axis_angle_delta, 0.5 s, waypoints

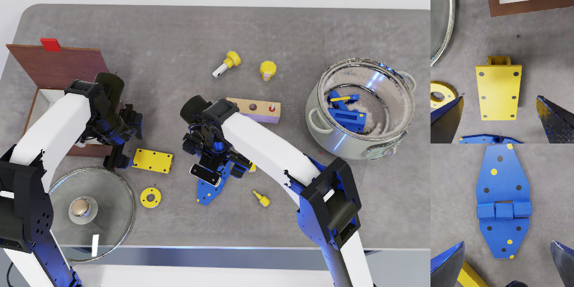R 320 -6 63, 1 1 -100, 46 89 1, 81. L 344 196 74, -4 -26 -97, 99 -17 0, 69. Camera 2 1 882, 41 0 -91, 1 -100 1

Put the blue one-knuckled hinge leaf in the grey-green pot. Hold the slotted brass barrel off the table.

right position: 0.0 -0.1 -5.1; gripper: 8.2
left position: -0.3 -1.4 -4.8; gripper: 7.0
